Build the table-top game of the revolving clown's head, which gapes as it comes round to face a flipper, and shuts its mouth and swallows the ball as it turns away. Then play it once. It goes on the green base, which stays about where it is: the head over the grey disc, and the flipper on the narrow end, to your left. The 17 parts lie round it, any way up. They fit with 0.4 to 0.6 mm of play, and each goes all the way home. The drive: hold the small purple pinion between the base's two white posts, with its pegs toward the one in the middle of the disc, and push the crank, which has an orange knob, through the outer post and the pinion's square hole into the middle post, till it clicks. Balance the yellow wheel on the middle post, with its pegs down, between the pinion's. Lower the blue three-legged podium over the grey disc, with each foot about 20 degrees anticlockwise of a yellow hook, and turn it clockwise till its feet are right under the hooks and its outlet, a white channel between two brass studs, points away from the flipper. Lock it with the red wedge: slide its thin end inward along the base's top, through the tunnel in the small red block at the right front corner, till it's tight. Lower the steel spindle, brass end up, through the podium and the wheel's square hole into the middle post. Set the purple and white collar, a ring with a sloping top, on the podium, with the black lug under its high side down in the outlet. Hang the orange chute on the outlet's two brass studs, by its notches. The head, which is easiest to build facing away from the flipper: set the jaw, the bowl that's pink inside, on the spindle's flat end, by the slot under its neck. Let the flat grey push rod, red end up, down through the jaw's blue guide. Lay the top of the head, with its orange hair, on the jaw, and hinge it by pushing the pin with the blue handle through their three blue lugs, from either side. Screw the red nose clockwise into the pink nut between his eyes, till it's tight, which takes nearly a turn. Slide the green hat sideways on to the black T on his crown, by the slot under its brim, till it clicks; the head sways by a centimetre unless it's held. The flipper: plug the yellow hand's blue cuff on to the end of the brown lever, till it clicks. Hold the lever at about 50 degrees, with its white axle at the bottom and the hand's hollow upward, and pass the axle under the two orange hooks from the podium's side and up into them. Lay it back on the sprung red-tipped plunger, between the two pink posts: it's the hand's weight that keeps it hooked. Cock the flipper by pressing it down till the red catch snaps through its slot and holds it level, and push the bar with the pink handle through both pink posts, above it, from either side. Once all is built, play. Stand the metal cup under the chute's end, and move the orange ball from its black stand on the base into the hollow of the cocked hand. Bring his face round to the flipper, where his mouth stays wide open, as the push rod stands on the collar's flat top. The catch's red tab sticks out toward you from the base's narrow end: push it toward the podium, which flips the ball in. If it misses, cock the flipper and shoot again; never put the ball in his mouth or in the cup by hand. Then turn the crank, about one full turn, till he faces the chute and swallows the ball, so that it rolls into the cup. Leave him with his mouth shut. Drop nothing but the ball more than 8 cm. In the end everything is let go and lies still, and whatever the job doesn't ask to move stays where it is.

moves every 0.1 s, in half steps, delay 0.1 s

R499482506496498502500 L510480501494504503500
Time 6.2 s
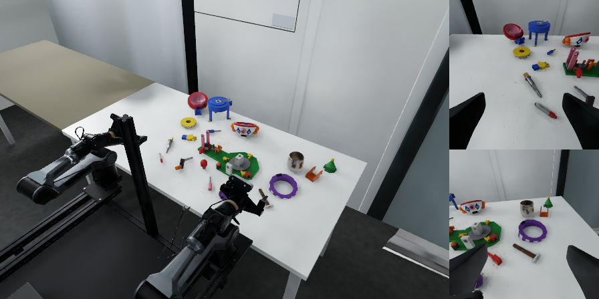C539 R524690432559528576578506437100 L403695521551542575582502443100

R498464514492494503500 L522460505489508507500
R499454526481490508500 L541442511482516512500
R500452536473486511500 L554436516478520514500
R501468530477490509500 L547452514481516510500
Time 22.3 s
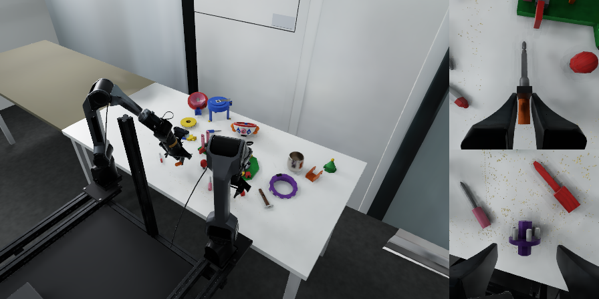C539 R501724459480598506586521453074 L449722507520594529584499446017

R489526505
R490524503
R492520501
R492514501
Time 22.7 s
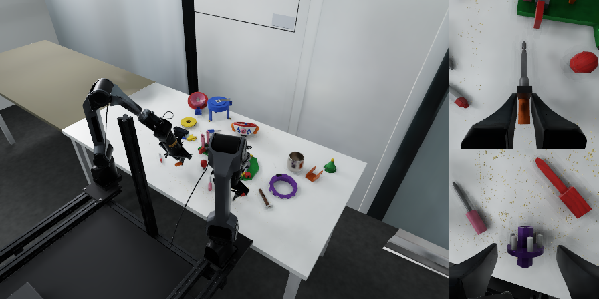C539 R500728460480598507586521453074 L449722507520594529584499446017

R492512501
R492514499
R492516499
R492514499
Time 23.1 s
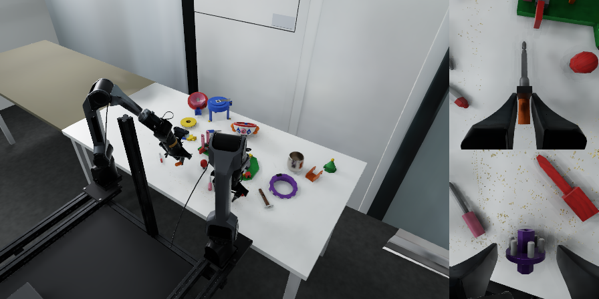C539 R499730460480598507586521453074 L449722507520594529584499446017

R494508499500496500462
R494504499500496500462
R496502498500498500478
R496500498500498500488
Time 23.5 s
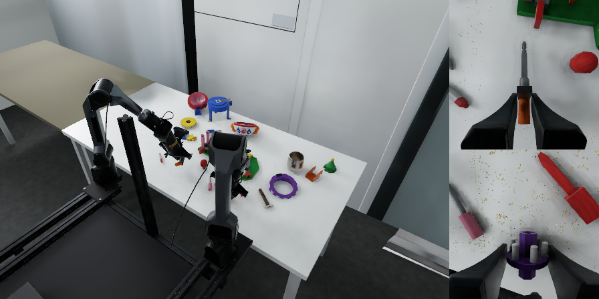C539 R499731460480598507586521454048 L449722507520594529584499446017

R496500498500498500488
R496500498500498500488
R496500498
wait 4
R500474504
R499448508500502500490
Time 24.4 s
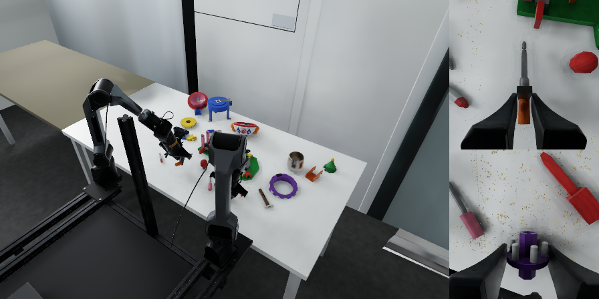C539 R498731460480598507587521455048 L449722507520594529584499446017

R513426542507508495490
R529412576514514487490
R536426593518516486490
R536440591518518486490
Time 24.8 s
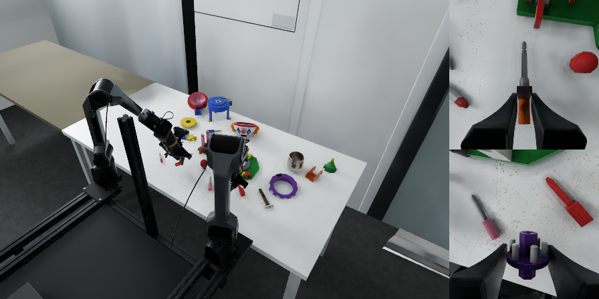C539 R500720469484598513585520451048 L449722507520594529584499446017

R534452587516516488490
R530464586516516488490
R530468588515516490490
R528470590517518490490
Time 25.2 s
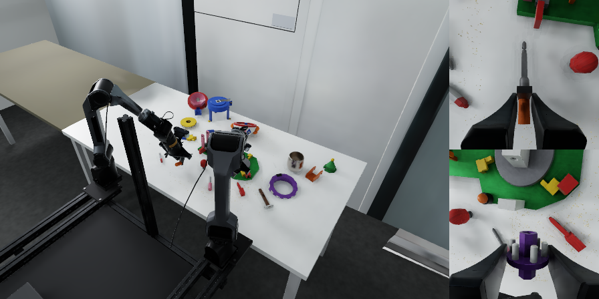C539 R504714482490597521582520446048 L449722507520594529584499446017

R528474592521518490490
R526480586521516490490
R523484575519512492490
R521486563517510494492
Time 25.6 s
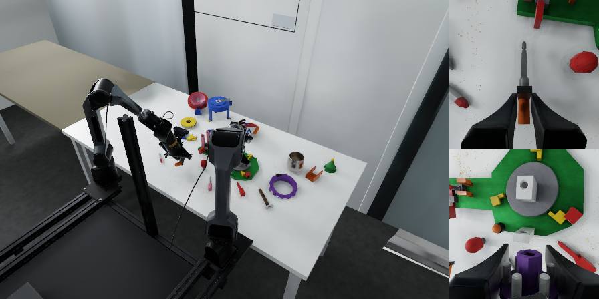C539 R507713494496595530578522441043 L449722507520594529584499446017

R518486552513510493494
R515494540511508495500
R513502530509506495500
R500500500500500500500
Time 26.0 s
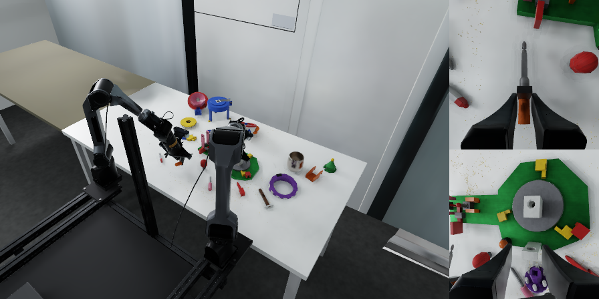C539 R508713499499594534576523439036 L449722507520594529584499446017

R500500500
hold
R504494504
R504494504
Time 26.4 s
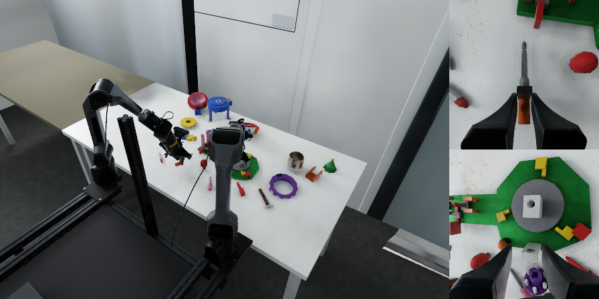C539 R507714499498594533577522440036 L449722507520594529584499446017

R504494504
R498472496 L500476502502500498490
R493450487496500498500 L501452506
R473458469489502493500 L486438515506500497490
R459472455482504486500 L469436523507500493490
R461488455482506484500 L463450524507500495490
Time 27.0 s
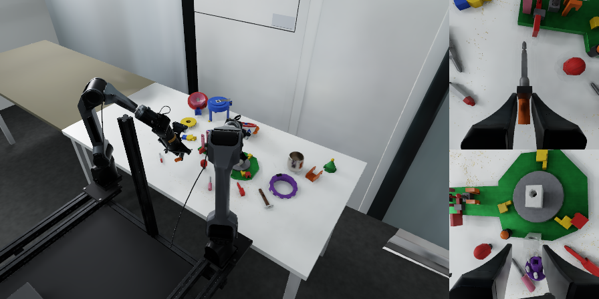C539 R502710494500596526578517439036 L449712508524592531584497445017

R464504447478508477537 L453474527509502495490
R464514443479510471537 L447494526511502495490
R479510455485510474521 L457504519508502497490
R481508459490508469500 L480504514506502497490
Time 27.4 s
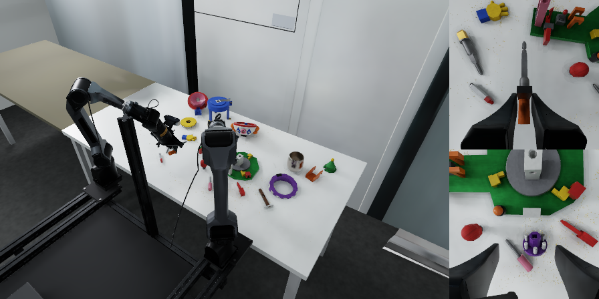C539 R494713485513598514577499436072 L441709512526590535584497445017

R483510458492508463500 L495502507
R483510458499508456500 L500502504
R484508462505508454500 L500504504
R491506475514506453500 L498504504
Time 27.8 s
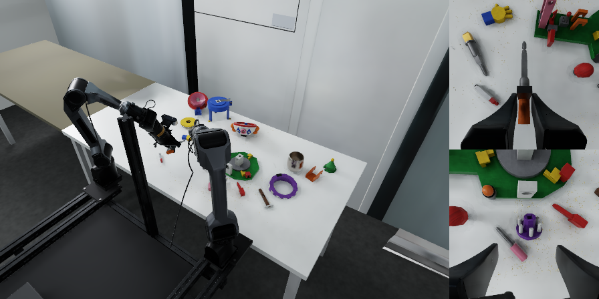C539 R489715478533594511574482436072 L440709513527589536583497445017

R493502487521504456500 L498504504
R500504500527500459500
R503506510532498464500
R510510515525498475500
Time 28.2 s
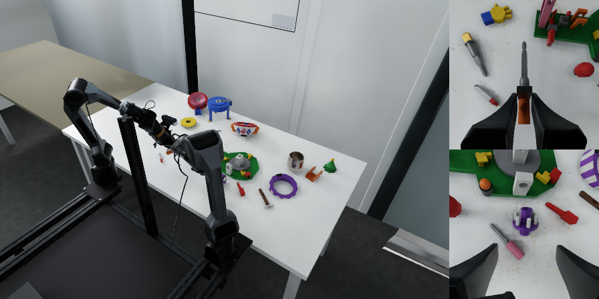C539 R487717475552582522570473434072 L440709513528589536583497444017

R516510516516500486500
R518510516509500493500
R516510514506500497500
R516512514506502497500
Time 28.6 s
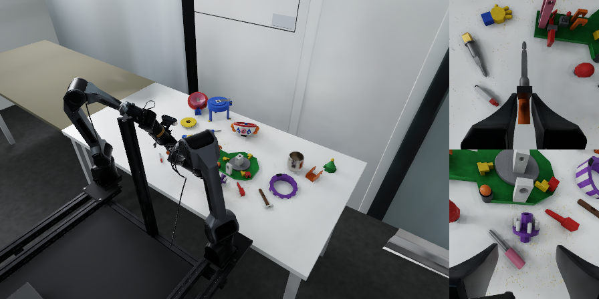C539 R488719476556578527570473434072 L440709513528589536583497444017

R518510514504502496500
R517510512
R513504510
R511500507
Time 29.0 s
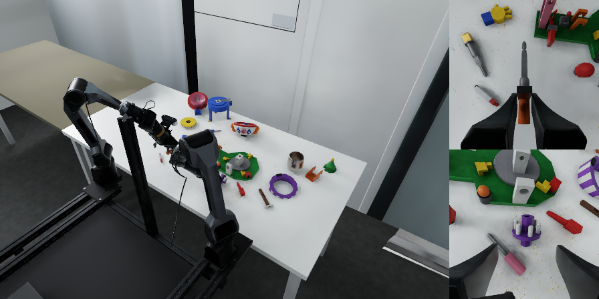C539 R489721477557577528569473433072 L440709513528589536583497444017

R509498507
R509498507
R509498507
R509498507
R507498507
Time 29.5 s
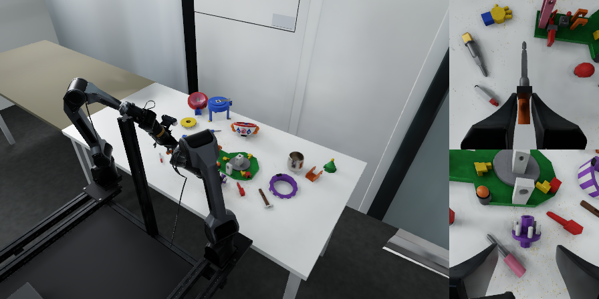C539 R490721478557577528569473433072 L440709513528589536583497444017

R504498504
hold
hold
hold
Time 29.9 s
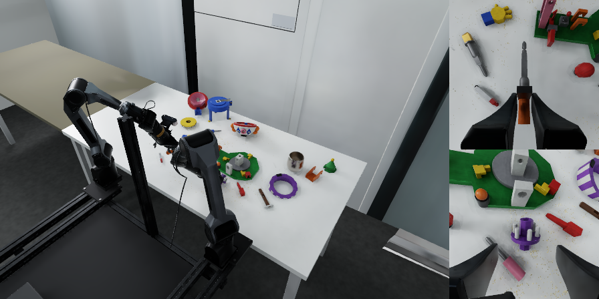C539 R491721478558577528569473433072 L440709513528589536583497444017

R509512507502502502500
R517524512
R518526514500504502500
R517526510
R515522508
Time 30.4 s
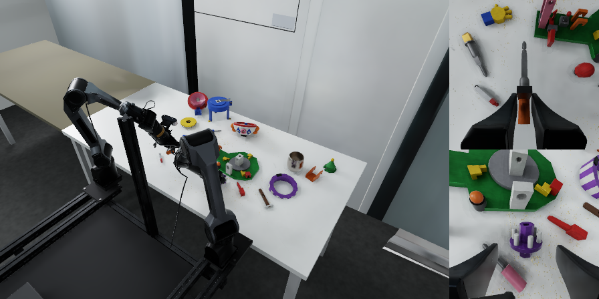C539 R494725480558577527567473431072 L440709513528589536583497444017

R511518509
R509514509
R505510505
R506510503
